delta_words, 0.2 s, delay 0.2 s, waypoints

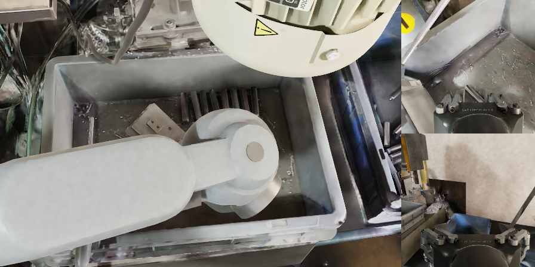R 644 440 158, -39 28 88, 91 0 41, 102. L -110 691 260, -45 86 22, 57 9 81, 38. Camera 730, 0 89 46, 100 0 0

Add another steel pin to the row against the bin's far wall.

L down 1 near 3 tipaway 0 open 1
